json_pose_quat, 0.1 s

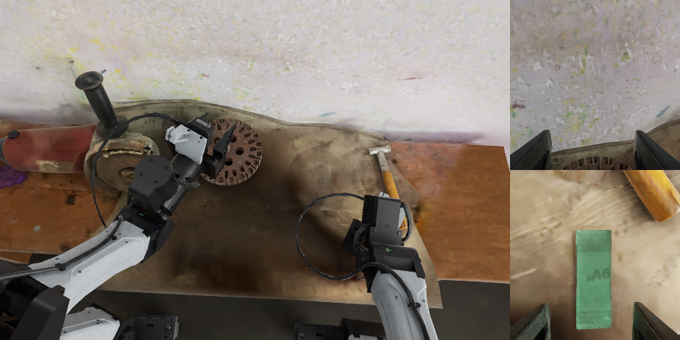R 213 -280 57, 34 -23 -91, -41 -91 8, 55. L 386 51 220, 89 -44 -6, -45 -89 -5, 55. Camera 40 -41 822, 39 2 -92, 5 -100 0
{"right": {"position": [0.213, -0.280, 0.057], "rotation": [0.080, 0.957, -0.199, 0.195], "gripper": 0.055}, "left": {"position": [0.386, 0.051, 0.220], "rotation": [0.138, 0.703, -0.185, 0.673], "gripper": 0.055}}

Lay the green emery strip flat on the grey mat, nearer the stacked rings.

{"right": {"position": [0.214, -0.285, 0.037], "rotation": [0.088, 0.955, -0.210, 0.189]}, "left": {"rotation": [0.138, 0.703, -0.184, 0.673]}}
